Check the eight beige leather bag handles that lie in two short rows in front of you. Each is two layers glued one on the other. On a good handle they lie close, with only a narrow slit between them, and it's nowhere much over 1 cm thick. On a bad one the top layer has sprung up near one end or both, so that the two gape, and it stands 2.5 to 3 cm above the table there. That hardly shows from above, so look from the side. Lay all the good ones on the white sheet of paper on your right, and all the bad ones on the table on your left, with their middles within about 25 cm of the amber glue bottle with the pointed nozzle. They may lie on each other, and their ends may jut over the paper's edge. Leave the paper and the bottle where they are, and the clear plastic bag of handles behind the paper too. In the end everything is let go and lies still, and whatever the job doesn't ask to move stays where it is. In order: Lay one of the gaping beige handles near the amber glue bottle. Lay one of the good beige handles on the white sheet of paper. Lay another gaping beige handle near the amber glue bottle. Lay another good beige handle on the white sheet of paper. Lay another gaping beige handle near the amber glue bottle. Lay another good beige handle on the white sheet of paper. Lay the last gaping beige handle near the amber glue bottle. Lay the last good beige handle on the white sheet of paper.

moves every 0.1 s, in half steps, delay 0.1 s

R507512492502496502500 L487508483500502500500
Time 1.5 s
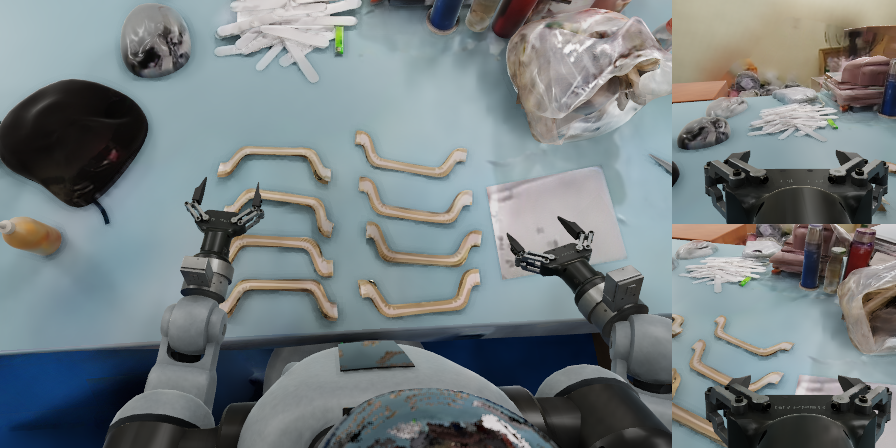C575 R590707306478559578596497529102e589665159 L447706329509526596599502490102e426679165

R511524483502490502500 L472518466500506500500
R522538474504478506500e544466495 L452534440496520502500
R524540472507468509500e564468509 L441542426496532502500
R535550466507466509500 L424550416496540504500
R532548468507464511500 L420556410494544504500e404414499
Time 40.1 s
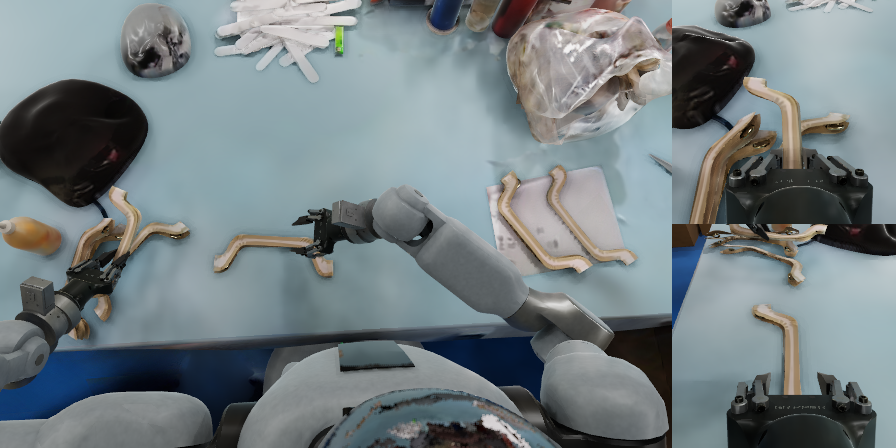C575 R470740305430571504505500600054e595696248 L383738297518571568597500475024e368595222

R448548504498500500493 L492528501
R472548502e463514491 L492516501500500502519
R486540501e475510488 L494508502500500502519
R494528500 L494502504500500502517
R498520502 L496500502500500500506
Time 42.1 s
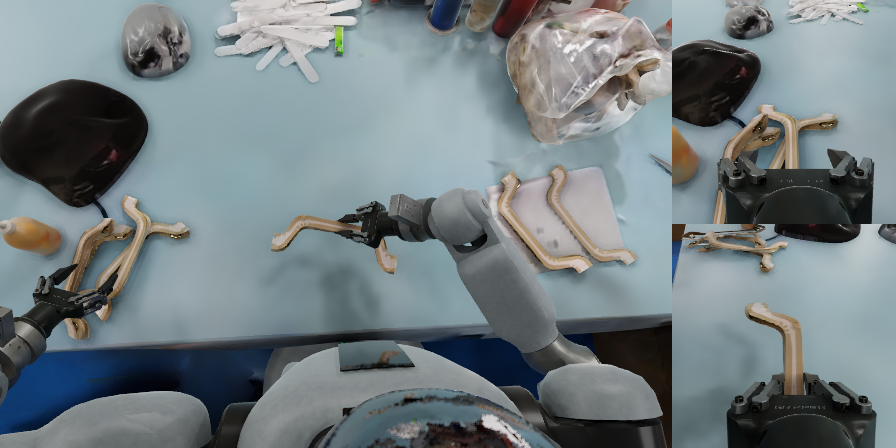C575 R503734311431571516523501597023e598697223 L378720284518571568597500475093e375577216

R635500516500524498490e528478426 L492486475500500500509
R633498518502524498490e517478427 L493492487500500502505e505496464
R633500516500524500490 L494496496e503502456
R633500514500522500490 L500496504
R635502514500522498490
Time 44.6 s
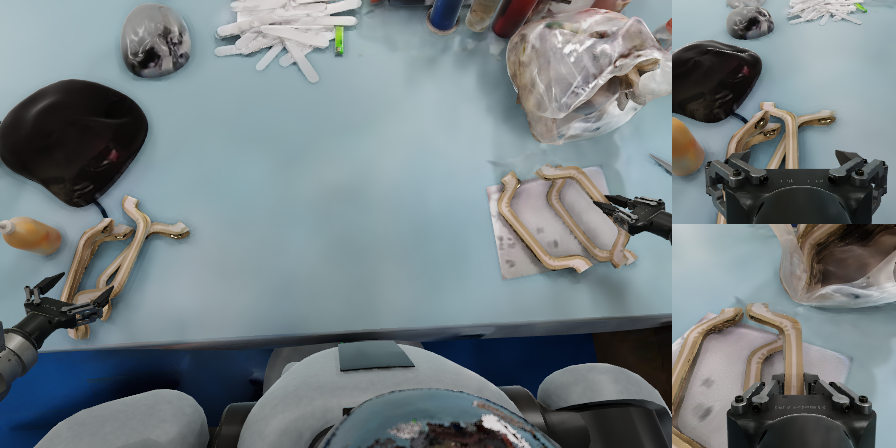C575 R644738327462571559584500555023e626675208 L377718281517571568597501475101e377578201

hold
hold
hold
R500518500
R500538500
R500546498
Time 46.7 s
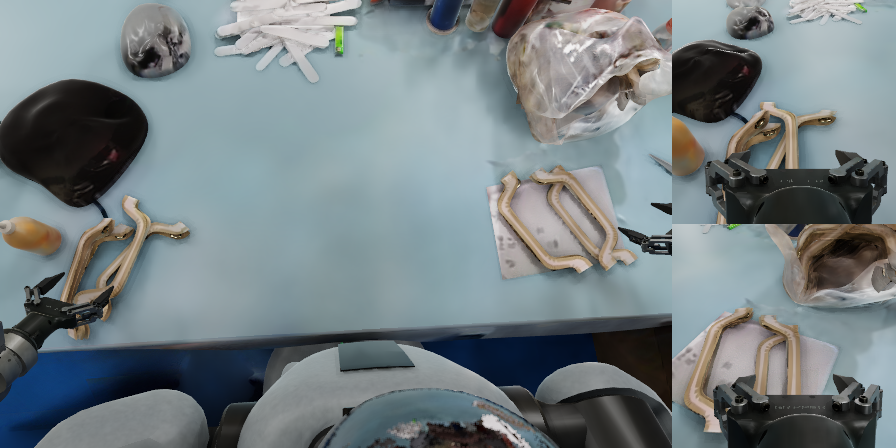C575 R653724313461571559583500555096e630664197 L377718281517571568597501475101e377578201

hold
hold
hold
hold
hold
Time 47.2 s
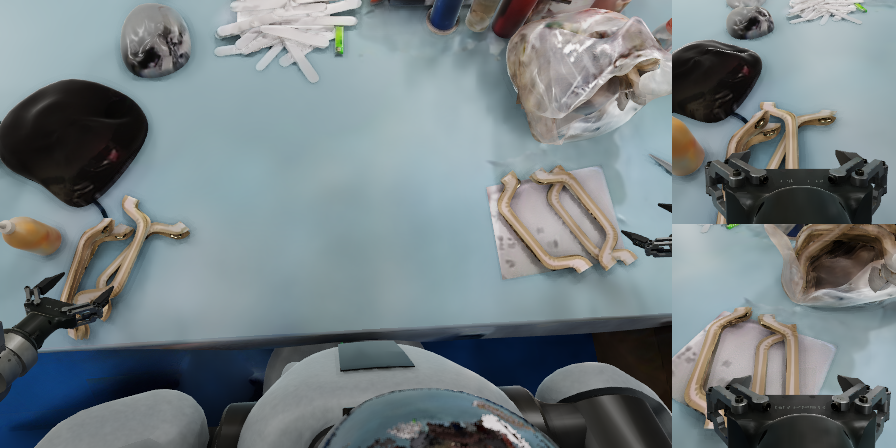C575 R653724313462571559584500555101e630663197 L377718281517571568597501475101e377578201

hold
hold
hold
hold
hold
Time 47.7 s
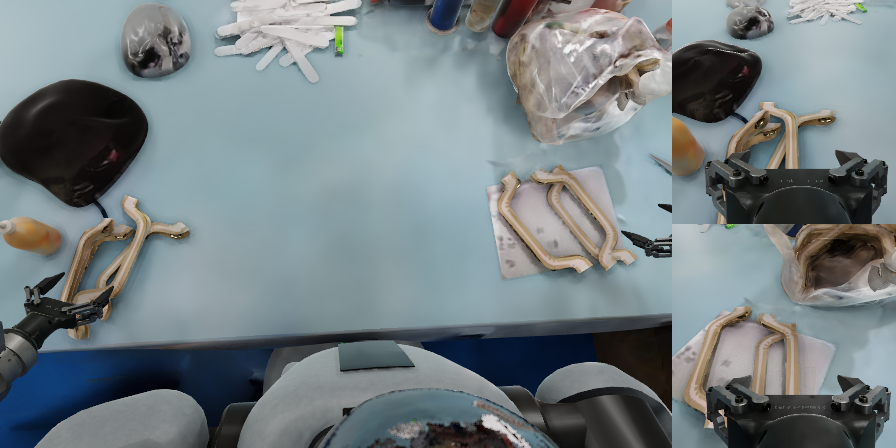C575 R653724313462571559584500555101e630663196 L377718281517571568597501475101e377578201

hold
hold
hold
hold
hold
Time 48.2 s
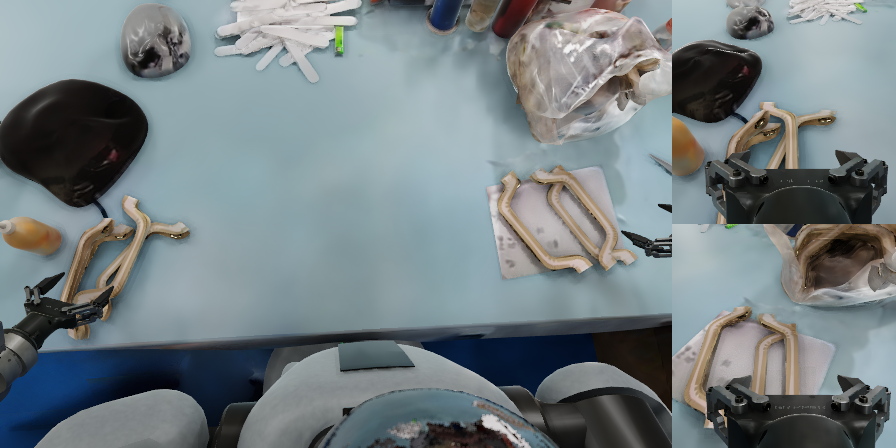C575 R654724313462571559584500554101e630663196 L377718281517571568597501475101e377578201

done
